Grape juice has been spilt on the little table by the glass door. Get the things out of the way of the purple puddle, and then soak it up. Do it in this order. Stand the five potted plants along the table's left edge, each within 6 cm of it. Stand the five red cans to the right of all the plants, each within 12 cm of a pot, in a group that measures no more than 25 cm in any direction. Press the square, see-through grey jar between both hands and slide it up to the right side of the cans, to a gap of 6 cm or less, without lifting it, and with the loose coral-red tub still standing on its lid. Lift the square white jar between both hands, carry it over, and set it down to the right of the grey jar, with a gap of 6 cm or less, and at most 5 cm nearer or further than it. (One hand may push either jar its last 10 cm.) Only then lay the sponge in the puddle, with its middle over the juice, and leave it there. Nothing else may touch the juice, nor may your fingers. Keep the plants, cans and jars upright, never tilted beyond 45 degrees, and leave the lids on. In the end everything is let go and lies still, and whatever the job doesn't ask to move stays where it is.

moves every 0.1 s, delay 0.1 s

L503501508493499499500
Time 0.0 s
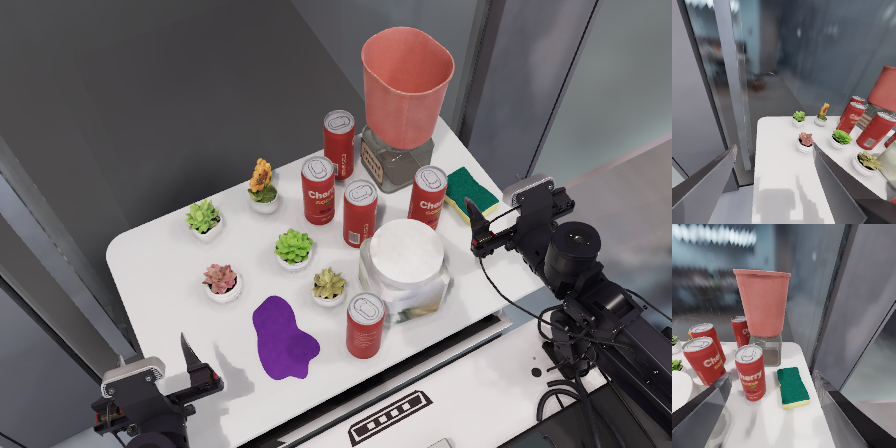C559 R561715398459511590590491542087 L438713330472510595595488530088

L506502516486499497500
L506500524484498498500
L505500530486496498500
L507506533486496498500
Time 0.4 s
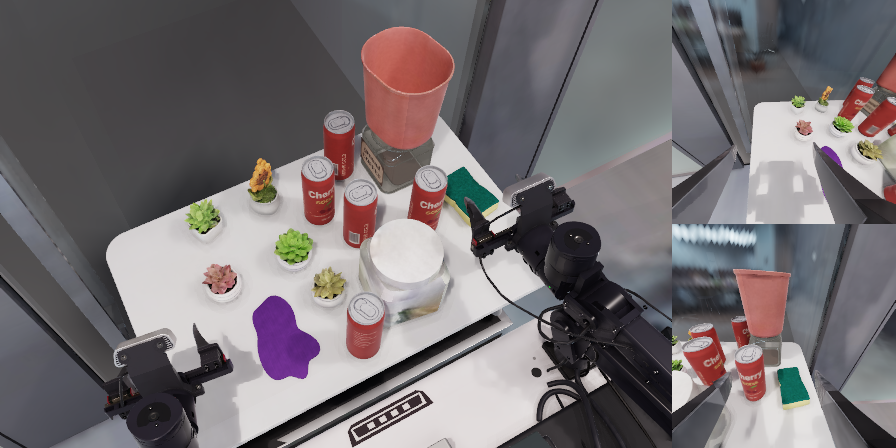C559 R561715398459511590590491542087 L442718336473531591595491531088

L507507534487496497500
L504503526492497498500
L505505526492497497500
L507509529489497497500
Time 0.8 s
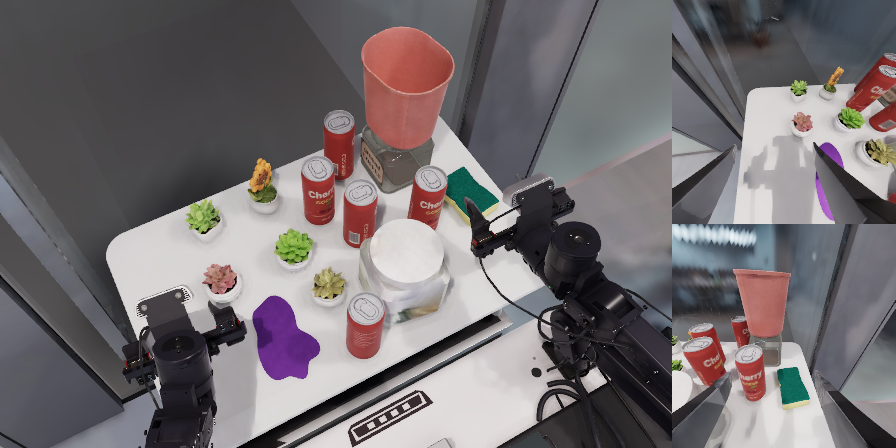C559 R561715398459511590590491542087 L445723348472549582594495535088

L507509528489498497500
L507512527489498498500
L507515529488497497500
L508515529488498497500
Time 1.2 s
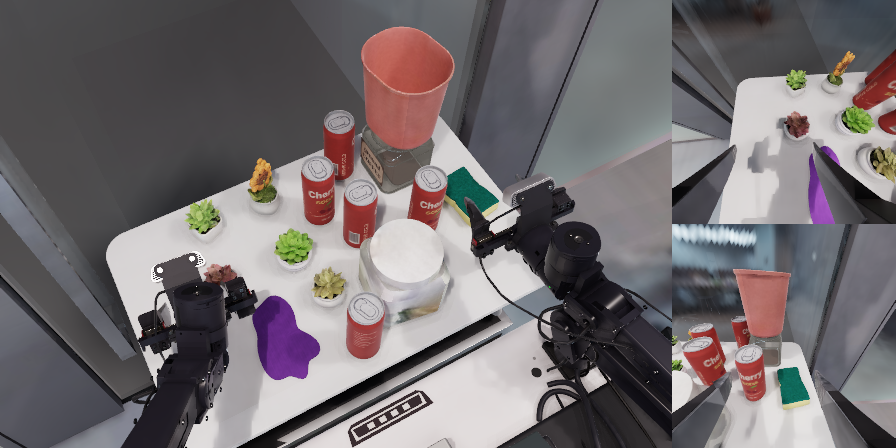C559 R561715398459511590590491542087 L448728359472562573593498537088

L506512526490498498500
L505510521492498499500
L504508517494498499500
L502506514495498499500
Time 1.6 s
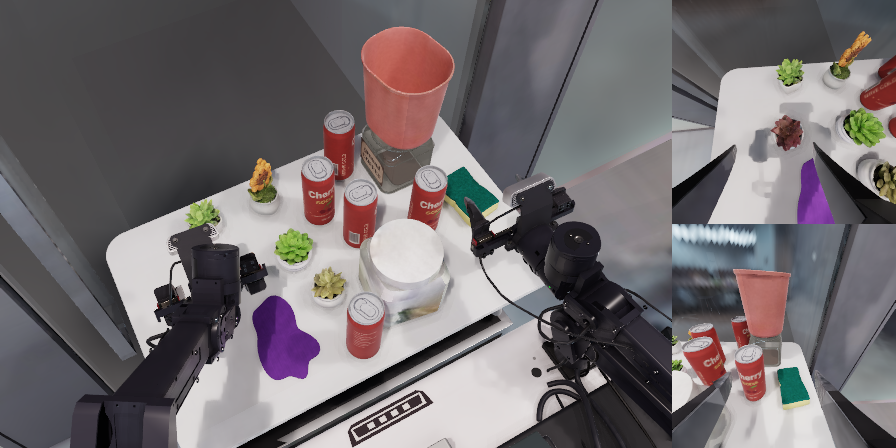C559 R561715398459511590590491542087 L451734369473572564592501538088

L501503509497499499500
L501502508
L501502508499499500500
L501502509
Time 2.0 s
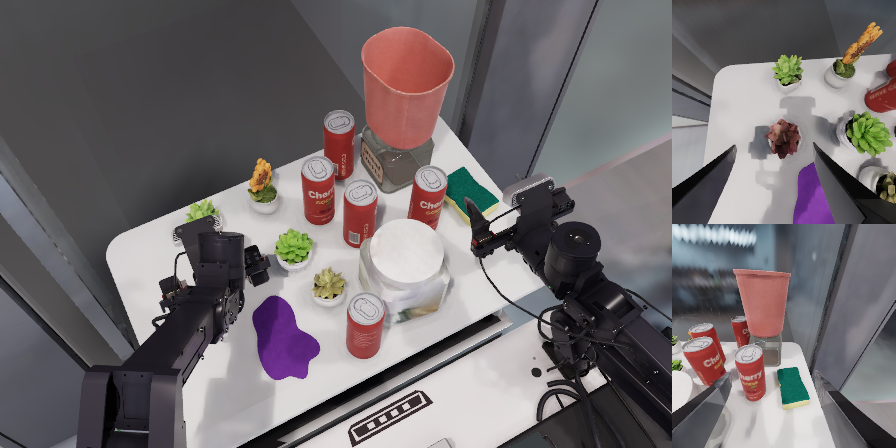C559 R561715398459511590590491542087 L451736372473575560592502539088

L501500508499500500500
L501499506
L501499506
L501501507
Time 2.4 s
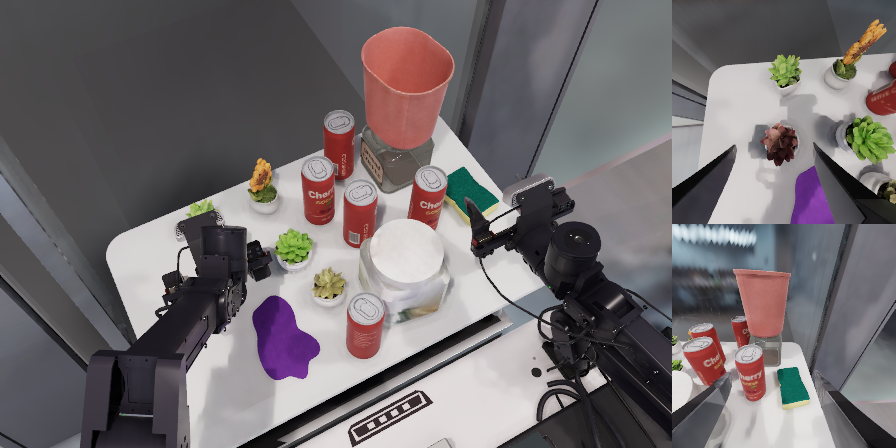C559 R561715398459511590590491542087 L452737374473576559592502539088

L500500506
L500498504
L500496504
L500496504
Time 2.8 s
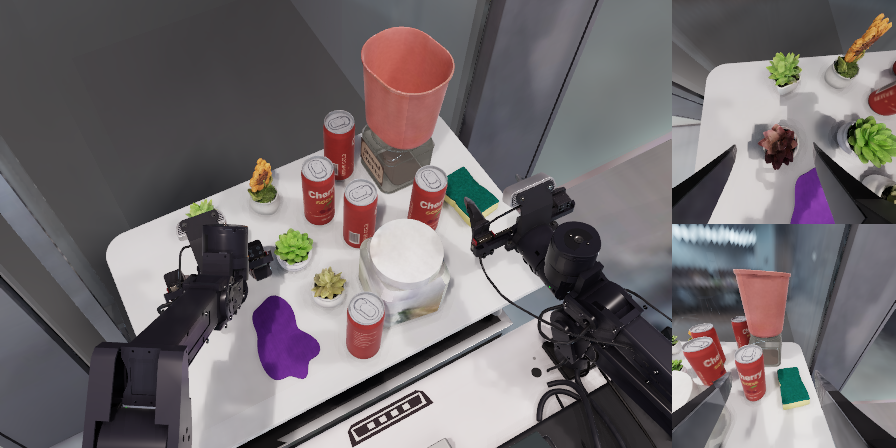C559 R561715398459511590590491542087 L452739375473576558592503539088

L500496503
L500496503
L500496503
L500496503
L500496503
L500496503
L500497502
L500497501
L500498501
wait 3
L500508501
L500518502
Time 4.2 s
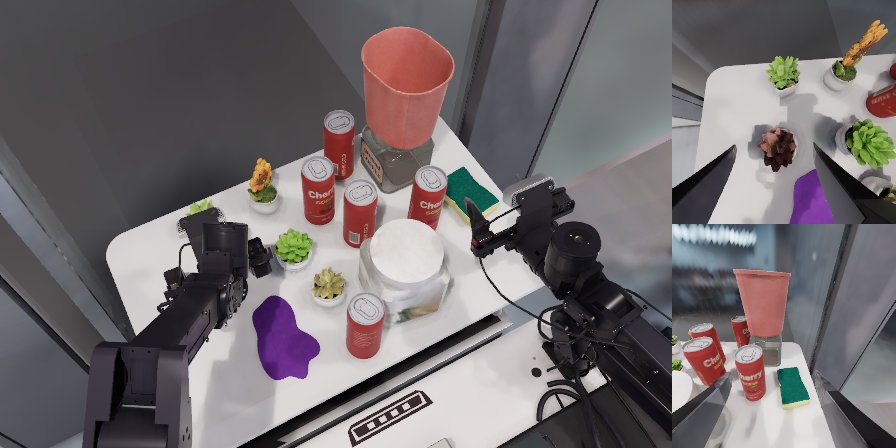C559 R561715398459511590590491542087 L452738376473576559592502539088

L499527501
L499528500
L499523502
L499515502
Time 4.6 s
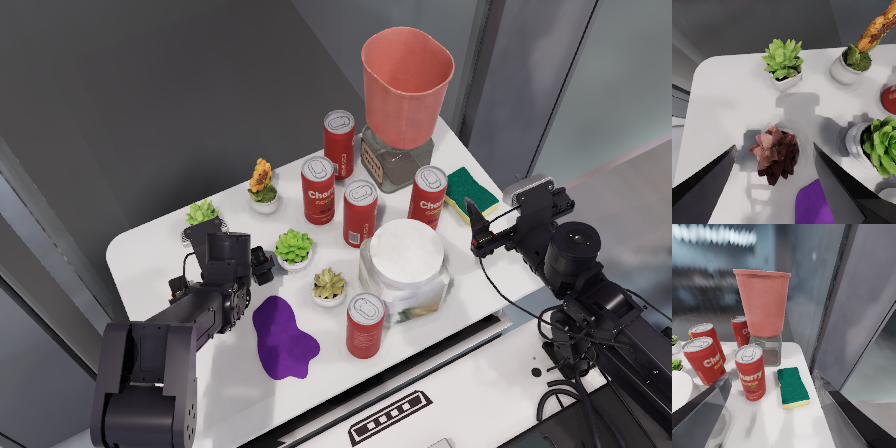C559 R561715398459511590590491542087 L452747377472576559592502540088

L499513501
L499512500
L500512499
L500511500
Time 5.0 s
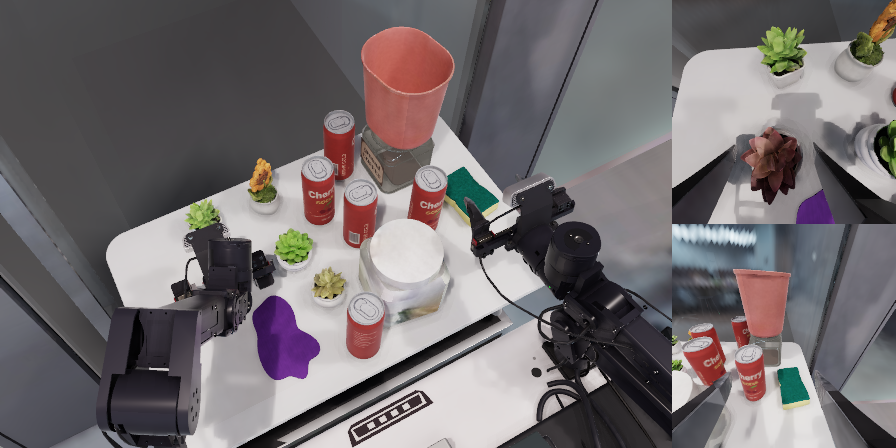C559 R561715398459511590590491542087 L451751378472576559592502540088

L500509500
L500509499
L500509499
L500508498
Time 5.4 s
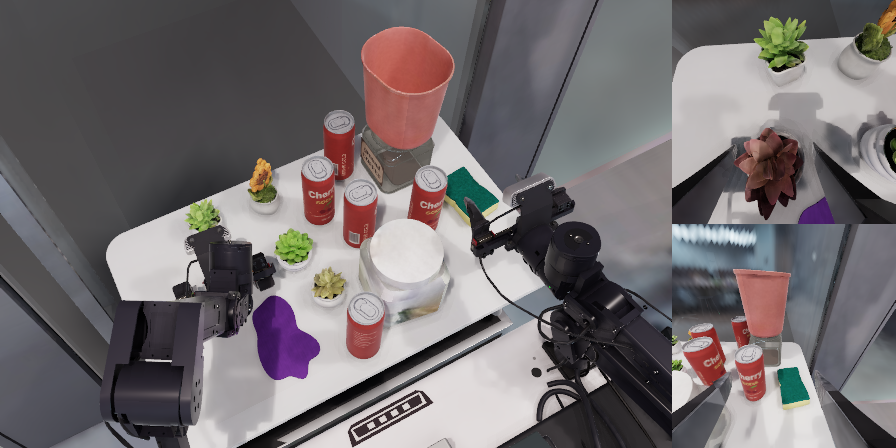C559 R561715398459511590590491542087 L451754378472575560592502540088

L500505498499500499460
L500502498499500499460
L500502498499500500460
L500501498499500500460
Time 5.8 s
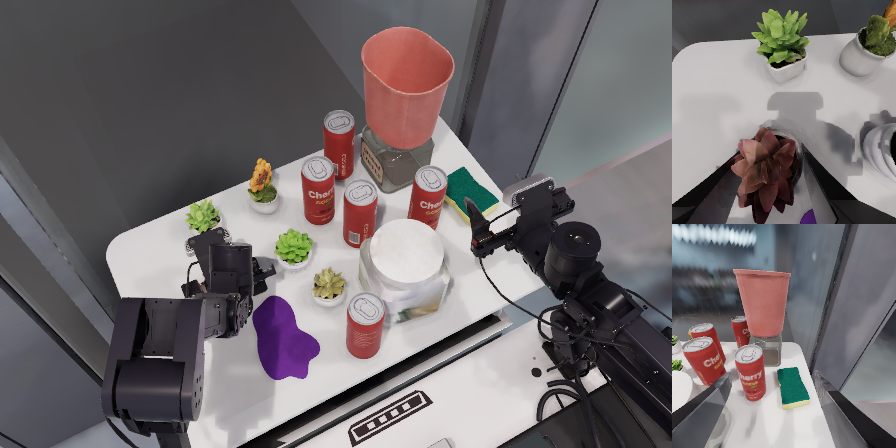C559 R561715398459511590590491542087 L451755378473576559592502540061

L500501498499500500460
L500501498499500500460
L500502498
L500502498
L500501498
L500501498
L500502498
L500502498
L500501498
L500501498
L500501498
L499502498
L500502498
L500501498
L500501498
L499502498
L500502498
L500501498
L500501498
L500501498
L500501498
L500502498
L500501498
L499501499
L500501499
L493494502
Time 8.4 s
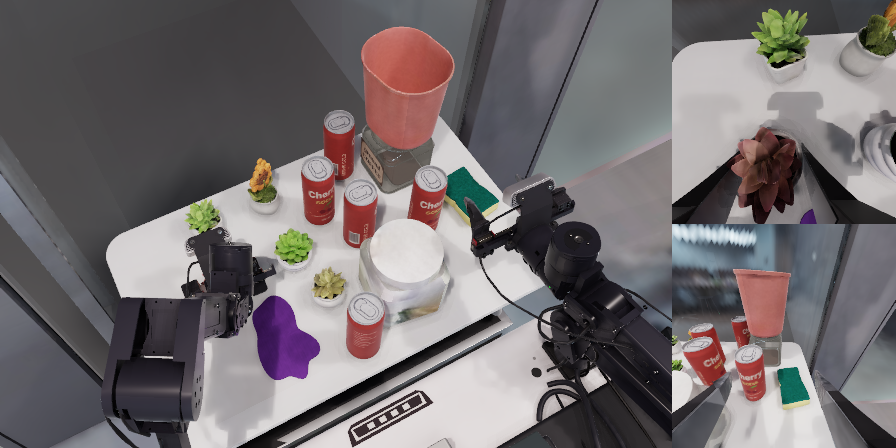C559 R561715398459511590590491542087 L451755378473576559592502540061

L487486505501500500490
L475479510
L468474516
L465481517
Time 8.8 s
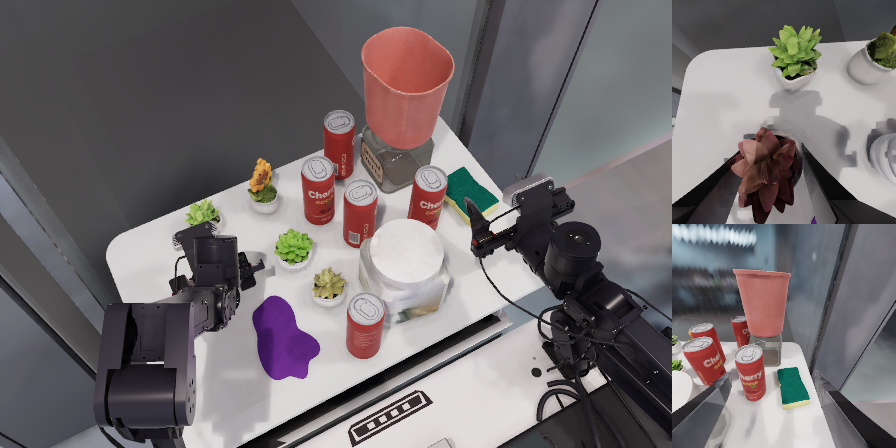C559 R561715398459511590590491542087 L445751380472576558591502541061

L465491515
L465497515
L477500511
L476499511
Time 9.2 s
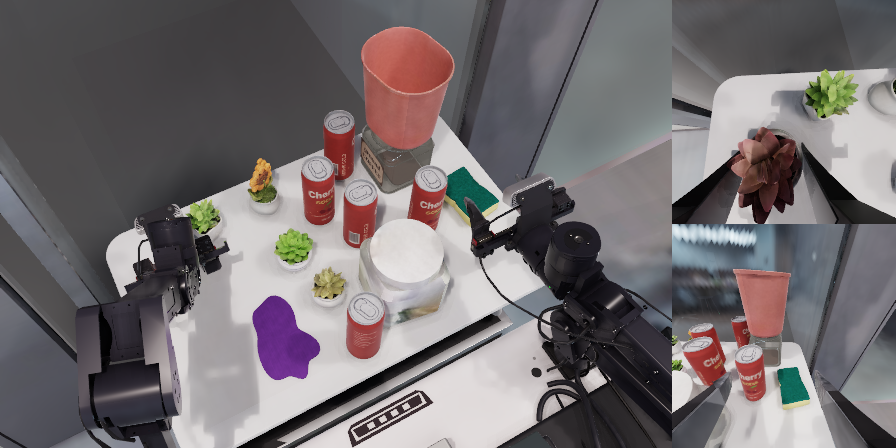C559 R561715398459511590590491542087 L431748385472576558591501542061

L473499514
L463499516
L473499512
L478503511
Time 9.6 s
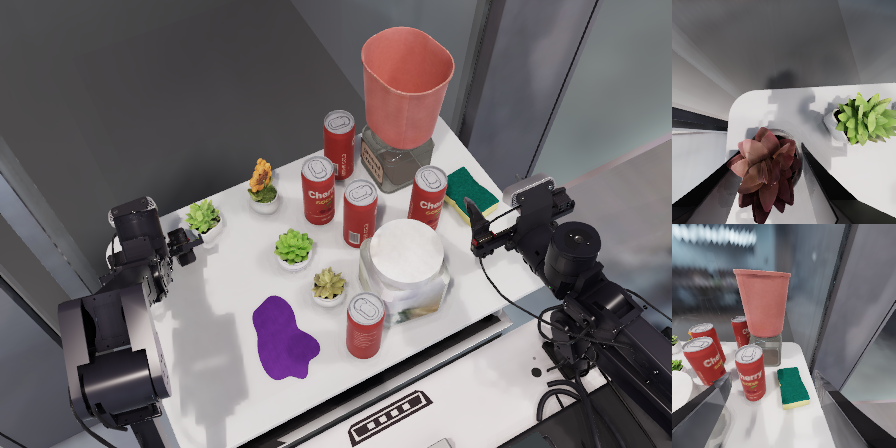C559 R561715398459511590590491542087 L420749388472576558591501542061

L479506512
L477507511
L479504509
L486504509
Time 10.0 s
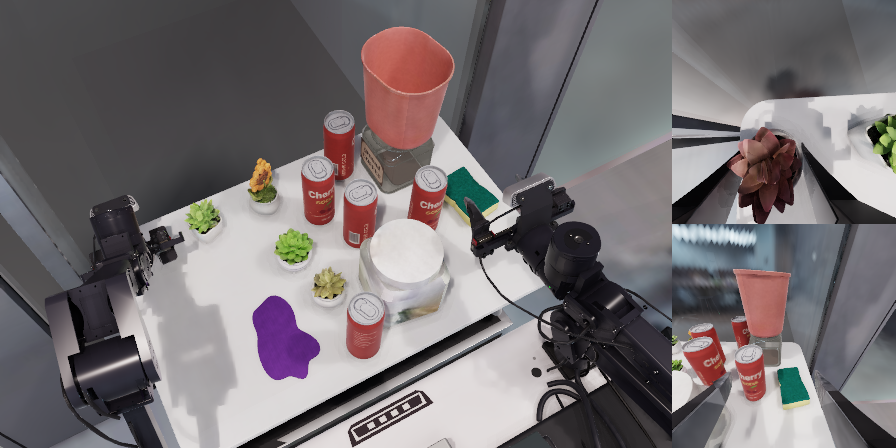C559 R561715398459511590590491542087 L412752391472577558591501542061

L492505509503502501490
L494506507
L494503507
L495502506
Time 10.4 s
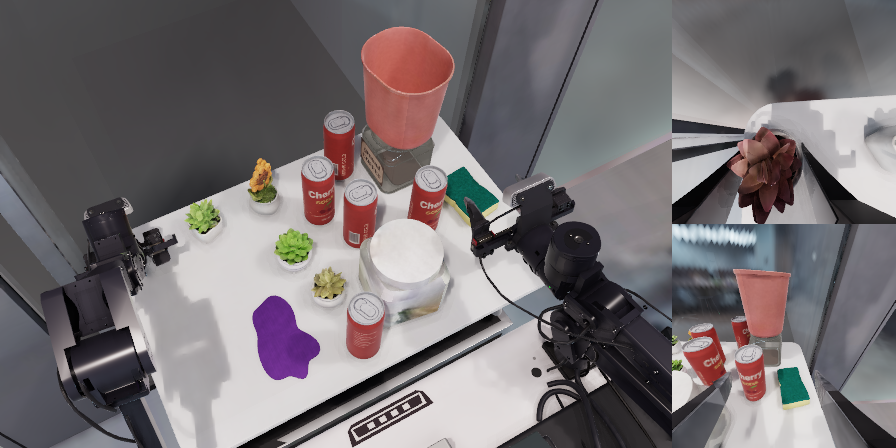C559 R561715398459511590590491542087 L409755392472577558591502541061

L496504505501500500490
L497506503
L499508500
L501508497499501499490
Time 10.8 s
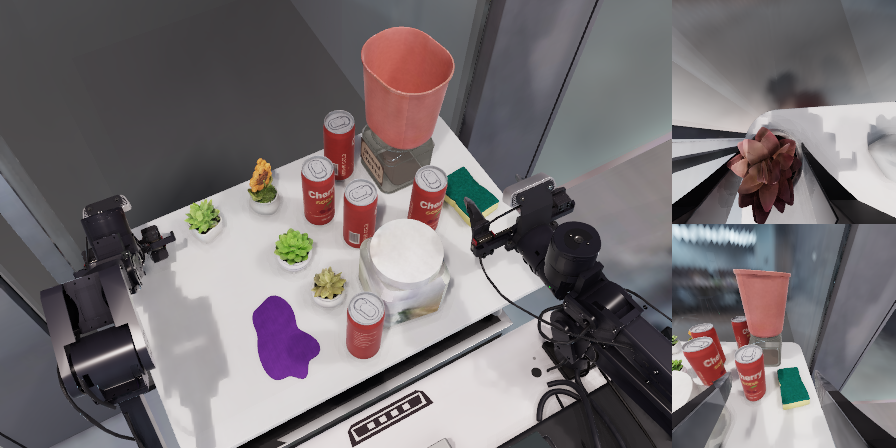C559 R561715398459511590590491542087 L408755394472575560591502541061

L501508497498501499522
L501508496498500498522
L501508496498500498519
L500502499
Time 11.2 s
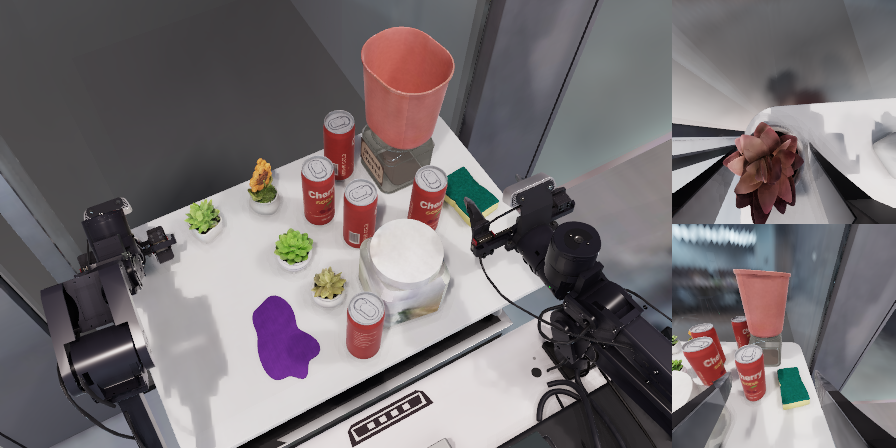C559 R561715398459511590590491542087 L408757393472577558591502541080

hold
hold
hold
L501492500
L501482500
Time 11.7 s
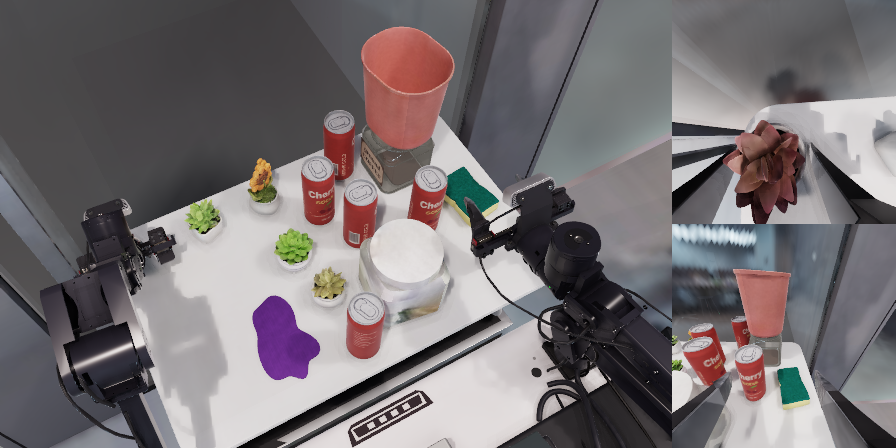C559 R561715398459511590590491542087 L408757393473577558591502540082

L501468499
L500458500
L504452501502504501500
L509452501502507500500
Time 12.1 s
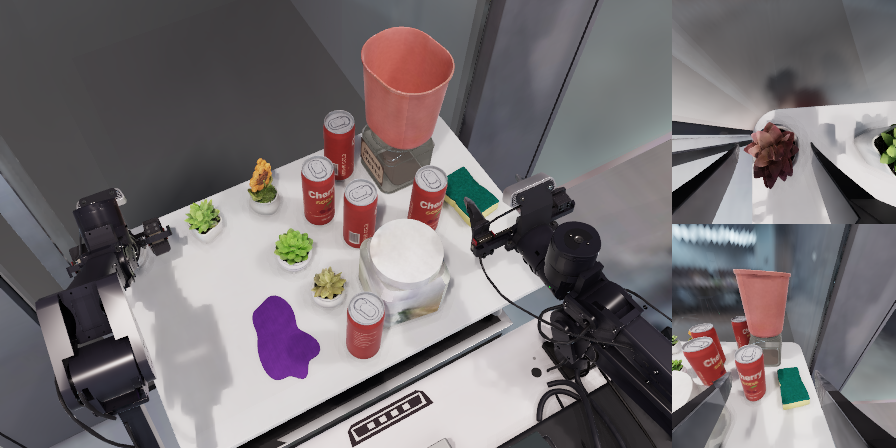C559 R561715398459511590590491542087 L409746392473577558592502540082

L518466505503514500500
L524480509504519500500
L529493511503522499500
L529496511504522499500
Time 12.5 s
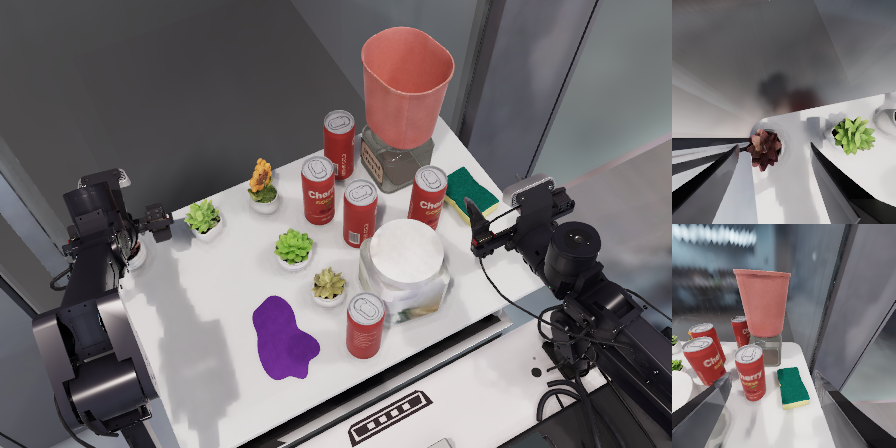C559 R561715398459511590590491542087 L414736394484575564597500524082

L529496512504522500500
L528497513505522500500
L528498513505523500500
L527498513505523500500
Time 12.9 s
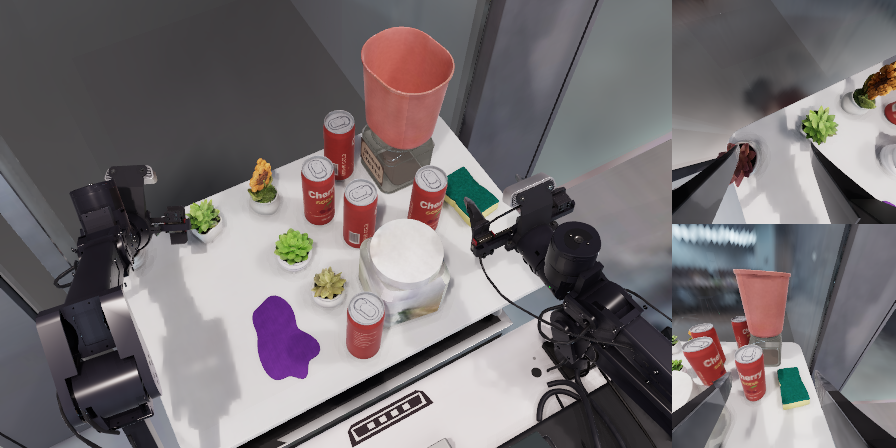C559 R561715398459511590590491542087 L425735397503573569600498498082

L524499513506522500505
L523502512505523500505
L521504510504522500500
L519503509504520500500
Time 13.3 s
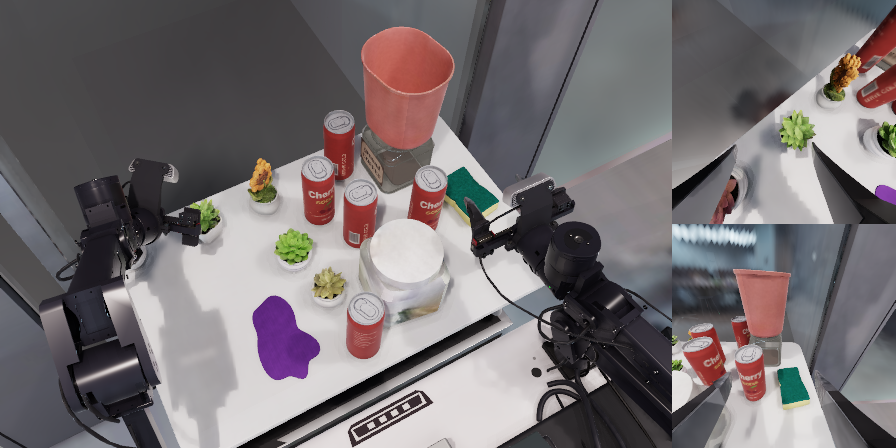C559 R561715398459511590590491542087 L432736401522569569596498472086

L515502506504515499500
L513502505503513499500
L512501505503512499500
L511501505502511499500
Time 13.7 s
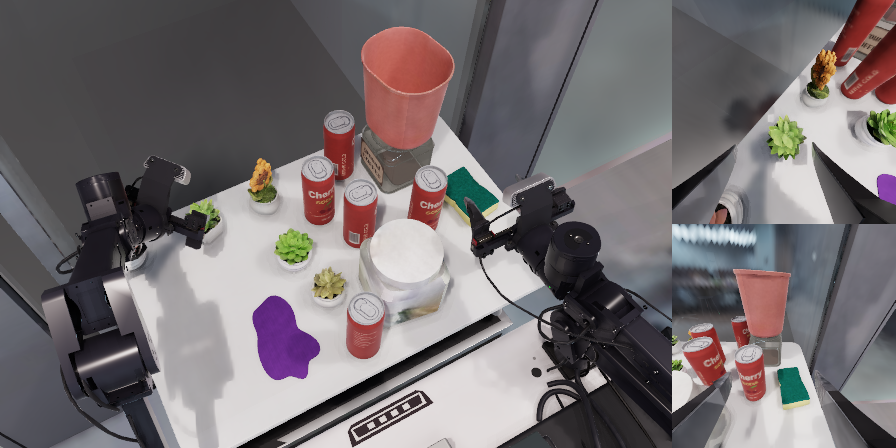C559 R561715398459511590590491542087 L437738403534566567589499455086

L511501504502510499500
L509500502502507499500
L509500502502507499500
L509500504502508499500
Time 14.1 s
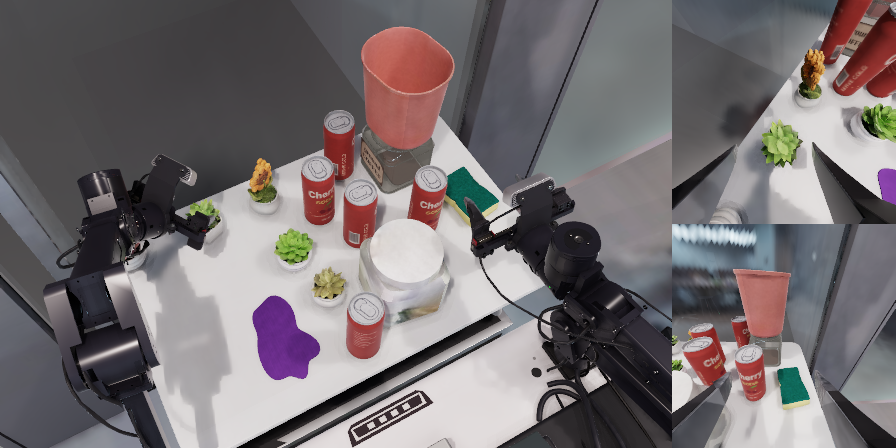C559 R561715398459511590590491542087 L439739404541565564585499447086

L509500503502507499500
L507499501501505499500
L505498501501503499500
L503498501
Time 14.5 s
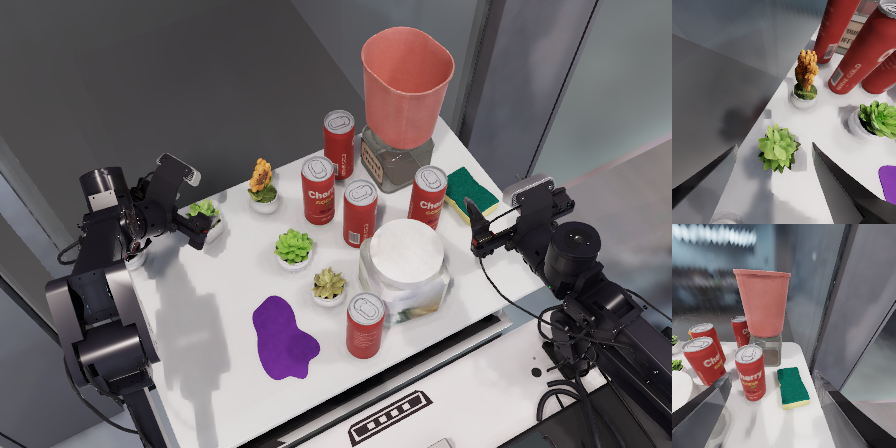C559 R561715398459511590590491542087 L441739405544565562582500443086

L503499500
L503498500
L503498500
L503498500
L503498500
L503498500
L504498500
L503499501
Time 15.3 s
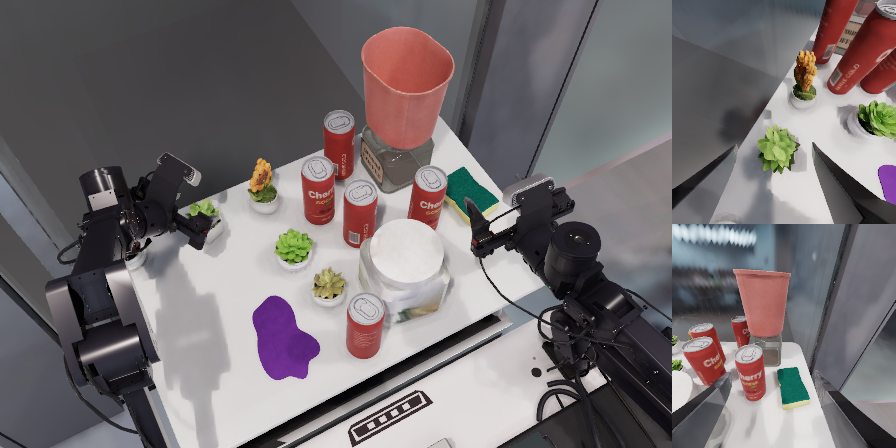C559 R561715398459511590590491542087 L441739405545564562581500442086

hold
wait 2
L502508502
L502517503
L502524504
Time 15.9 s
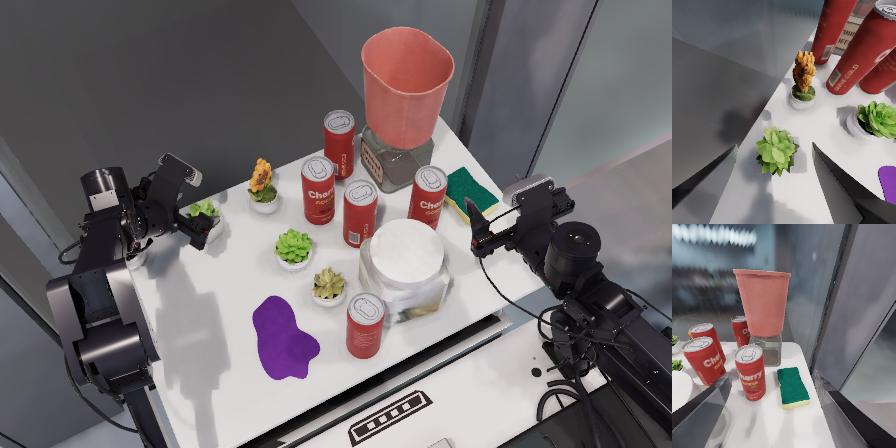C559 R561715398459511590590491542087 L441740405546564562581499441086

L503524503
L502520503
L501513503
L500511502
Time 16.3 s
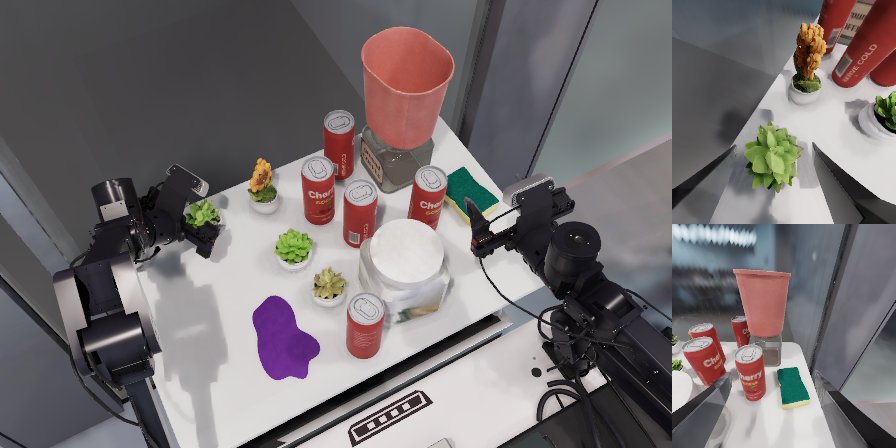C559 R561715398459511590590491542087 L442749406546564562580499441086

L500510502
L501511501
L501510501
L500507501
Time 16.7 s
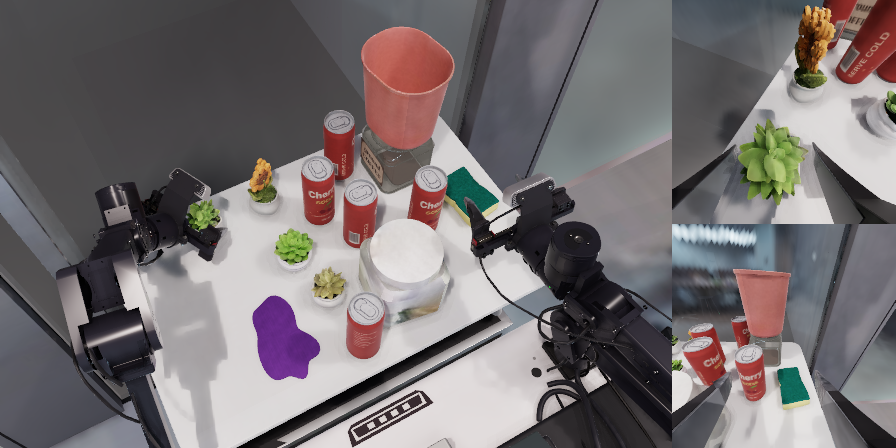C559 R561715398459511590590491542087 L443752407546563562580500440086

L499507501
L499507501
L499507501
L499504500500499500460
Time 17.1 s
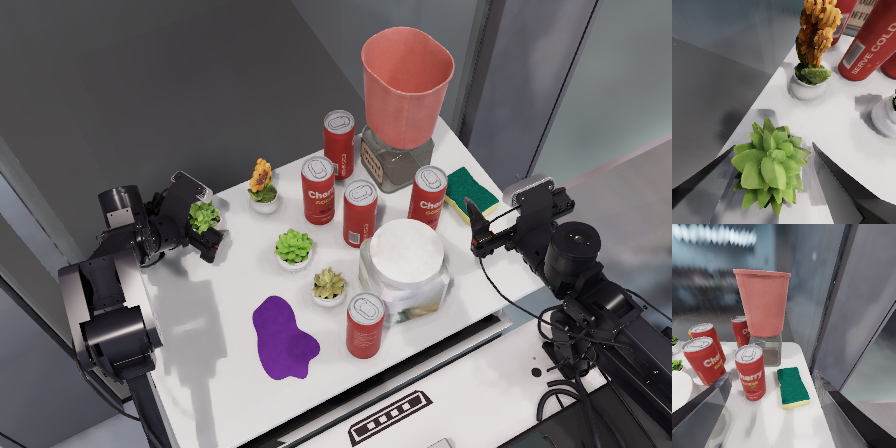C559 R561715398459511590590491542087 L443754407546563562580500440086

L499501500500499500460
L499500500500499500460
L499500500500499500460
L499500500500499500460
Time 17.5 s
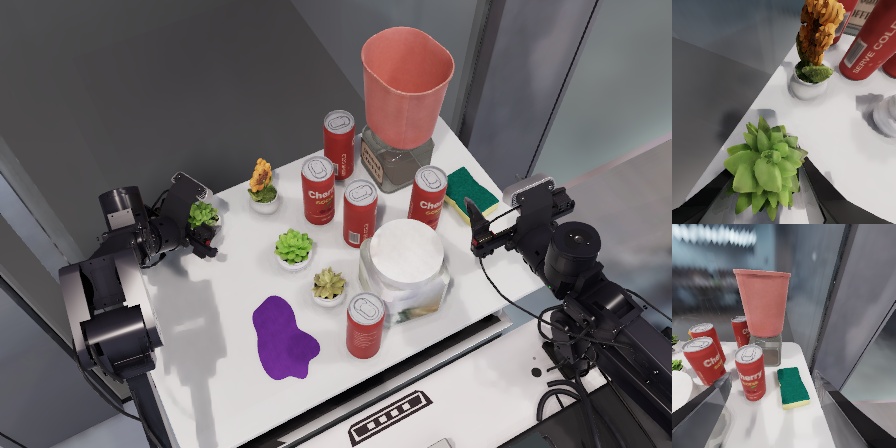C559 R561715398459511590590491542087 L443755407546563562580499441049

L499500500500499500460
L499500500500499500460
hold
L498492495500493501490
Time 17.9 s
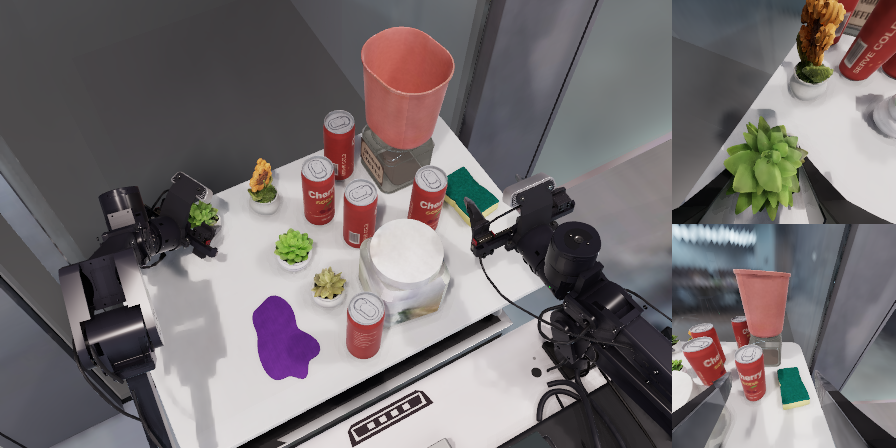C559 R561715398459511590590491542087 L443755407546563562581499441049

L498484489501488501490
L494477481501482501490
L489471479503480501490
L482477476504483501490
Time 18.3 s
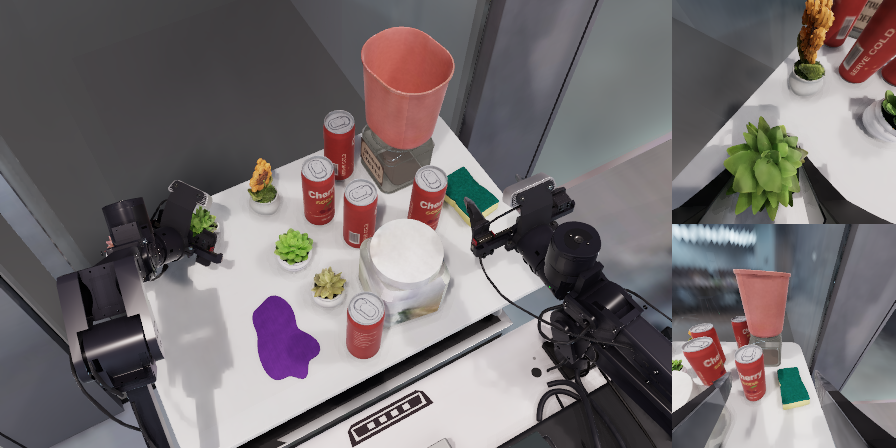C559 R561715398459511590590491542087 L443751400536565567588499453049

L478486473503487501490
L475493470502489501490
L473495472502492501490
L472494475503495502490
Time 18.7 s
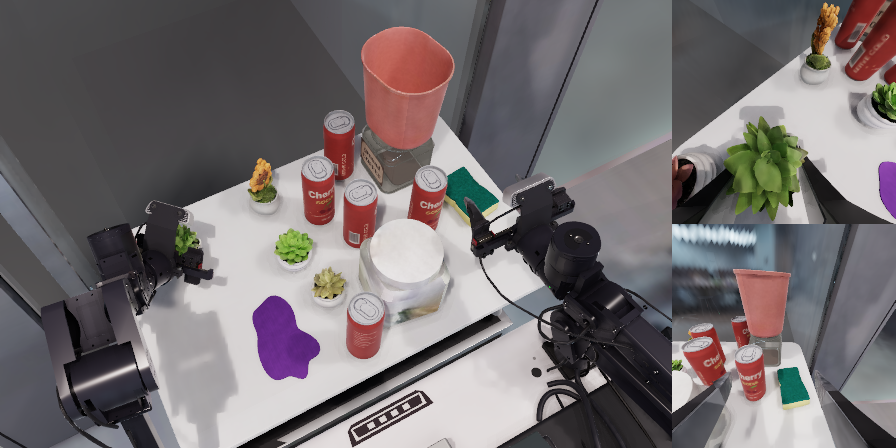C559 R561715398459511590590491542087 L436748389525564572595499468049

L473495475503497501490
L483495485
L484499490
L484502492502502501490
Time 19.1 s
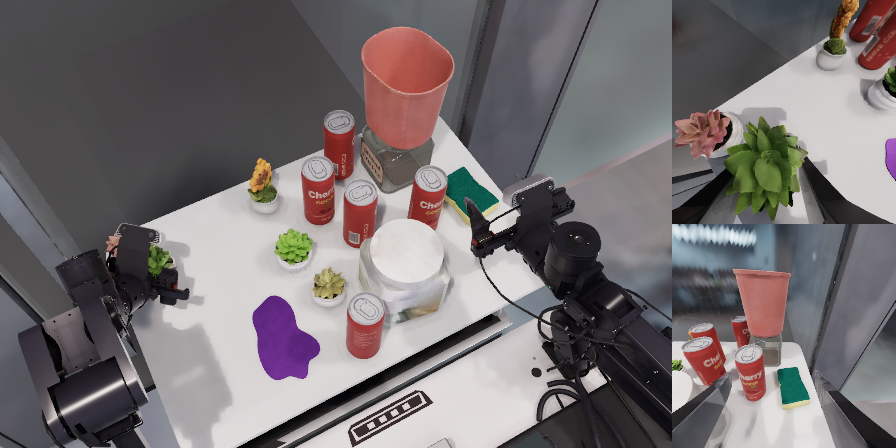C559 R561715398459511590590491542087 L427748380521564574597499474049

L481505490
L485506491
L492507495
L496508499
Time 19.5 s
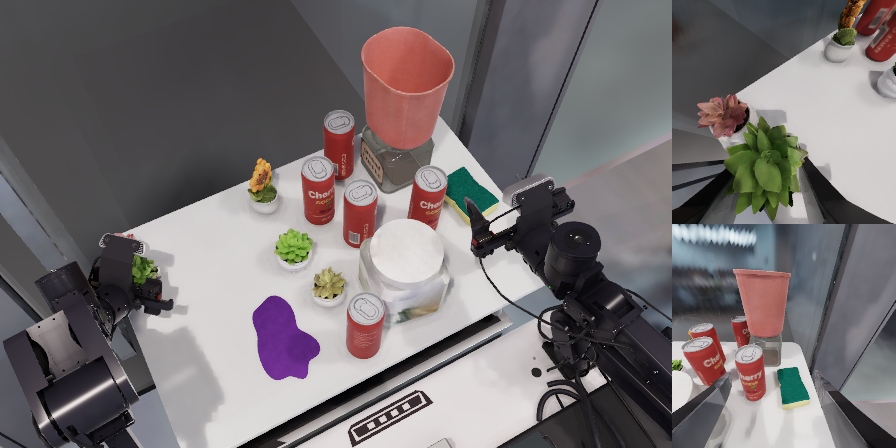C559 R561715398459511590590491542087 L420750377520563575597500474049

L496508500
L496505501
L496504502
L497504502
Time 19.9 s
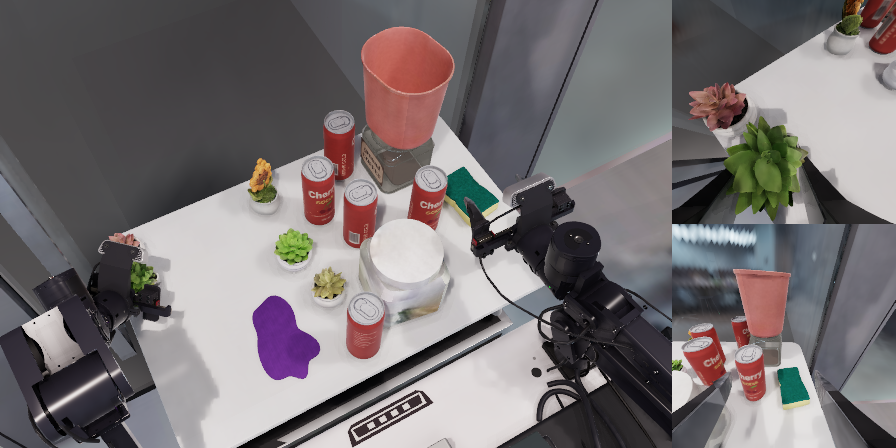C559 R561715398459511590590491542087 L419753376521564574596499473049

L498503502
L498502502
L499502501500501500490
L499502500499500500530
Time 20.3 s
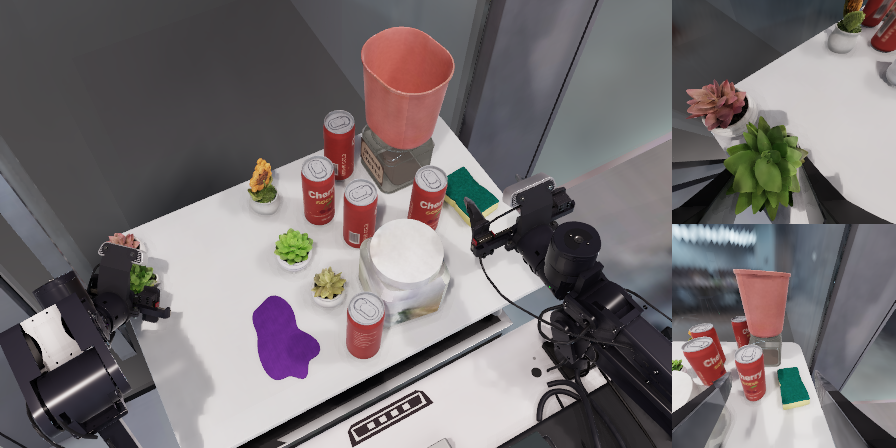C559 R561715398459511590590491542087 L419754376522563575596500473049

L499502499499500500530
L499501499499500501525
L499501499499500501507
L499502499
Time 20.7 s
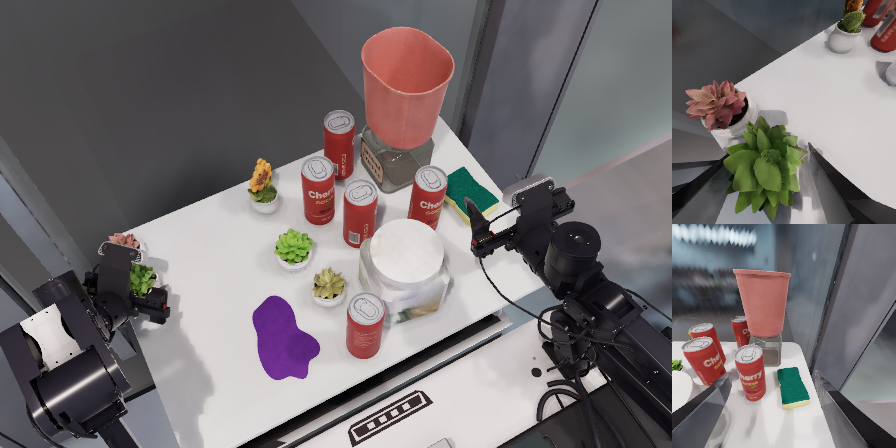C559 R561715398459511590590491542087 L419755376522563574596499472077

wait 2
L498501499
L498501499
hold
L499491499
L499482498
L498468497498497500500
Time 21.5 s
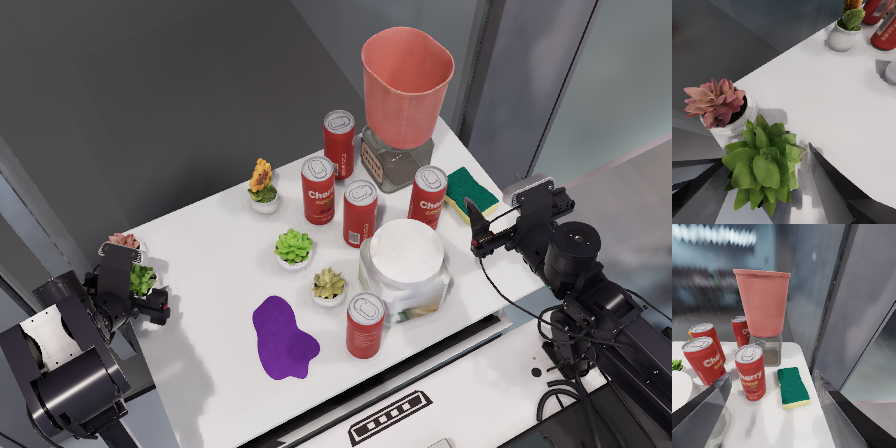C559 R561715398459511590590491542087 L419754376522564574596499472078

L497460497497495500500
L500462497492490499500
L504468497488485498500
L518481499486483498500
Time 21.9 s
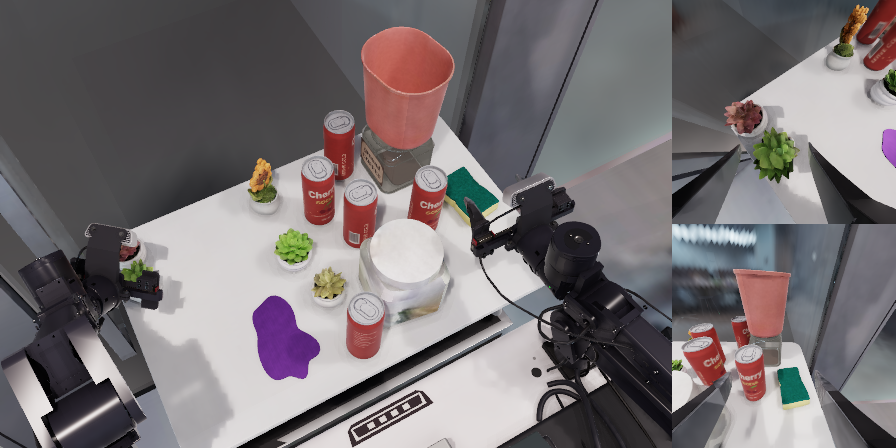C559 R561715398459511590590491542087 L418739376516568572598499480078

L527490502485481498500
L533497505486482498500
L533499506488483498500
L526500505491486499500
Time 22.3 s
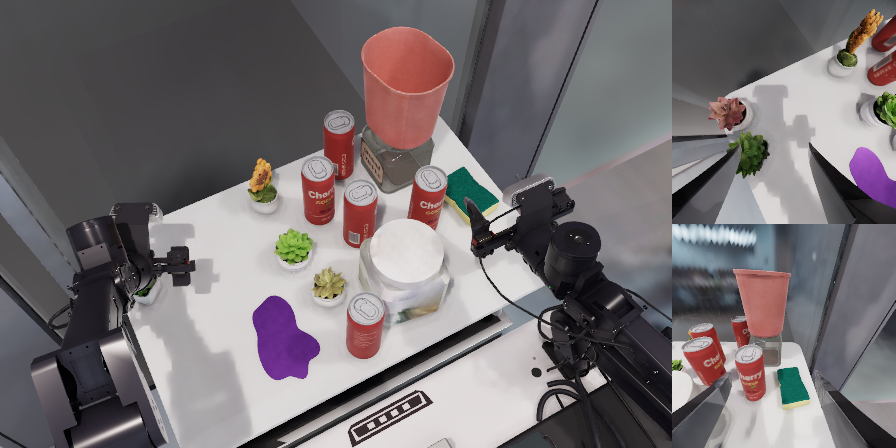C559 R561715398459511590590491542087 L430736378504579561600496499078

L526500506492487500505
L529500507492487500505
L534502507491486499500
L522502503493490499500
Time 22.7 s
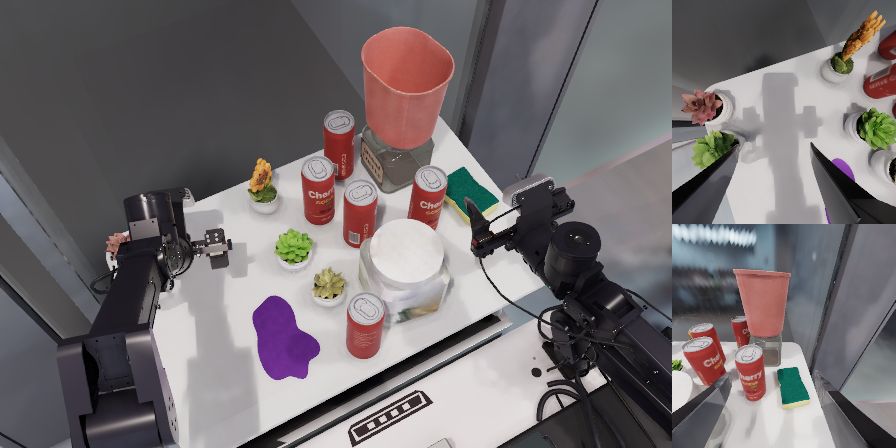C559 R561715398459511590590491542087 L442735382496585552599497513082

L520502502494490500500
L524501504493490501500
L535500507493490500500
L524501504495492500500
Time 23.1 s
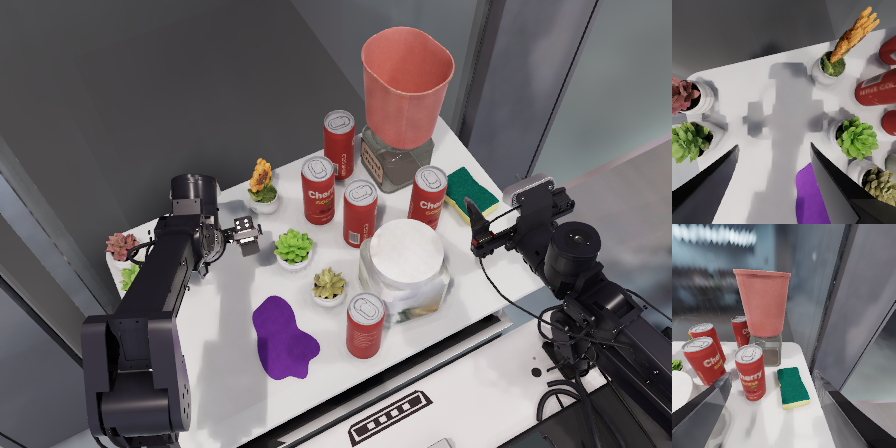C559 R561715398459511590590491542087 L453736384492589545597497523082

L520502503495491501500
L524502505494491501500
L535502506494491501500
L524503502495494501500
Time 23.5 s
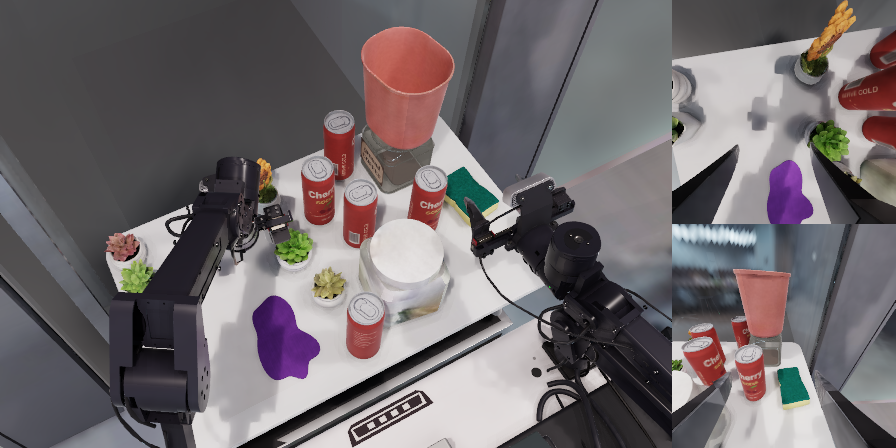C559 R561715398459511590590491542087 L464736387489592539595499531082

L518504502496494501505
L515503504497494502505
L519503504498495502500
L518503502498497501500
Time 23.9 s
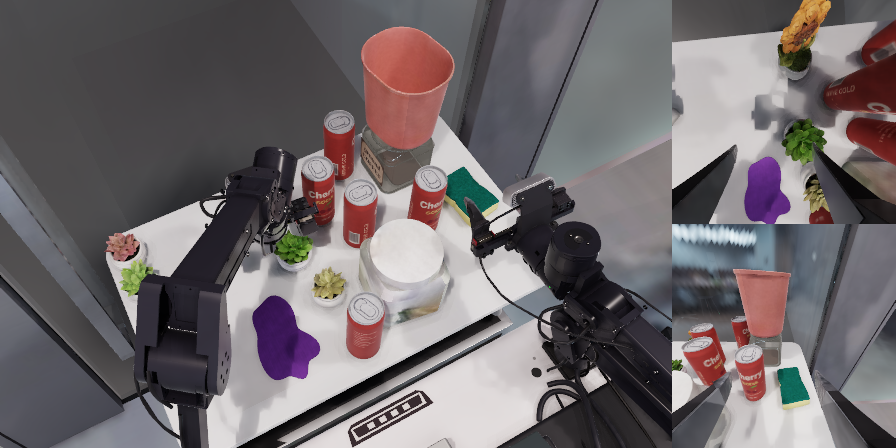C559 R561715398459511590590491542087 L473737389487593534593500536086

L508502501498497501500
L504502502499497502500
L505502501499497502500
L507503501
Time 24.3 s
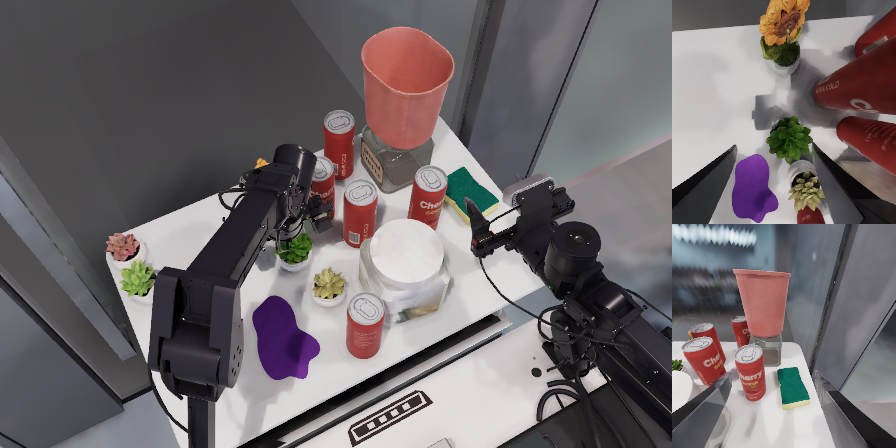C559 R561715398459511590590491542087 L478738390487594532592500538087

L506502501
L502501501
L502501501
L503502502
